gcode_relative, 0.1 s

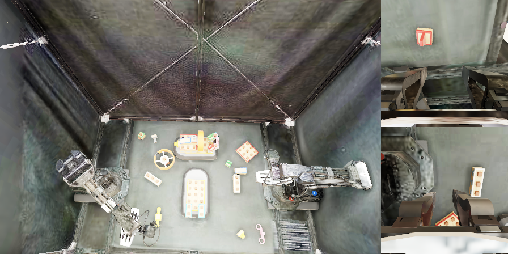R 1 -333 201, -1 0 -100, 0 100 0, 27. L -197 322 105, 5 31 -95, -99 14 0, 52. Camera -219 19 1228, 44 2 -90, 3 -100 0

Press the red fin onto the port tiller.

T1 G91 G1 X0.0 Y0.0 Z0.0 A0.0 B0.0 C0.0 S27.2
T2 G91 G1 X0.8 Y3.1 Z-2.0 A0.2 B-0.1 C-0.6 S53.0
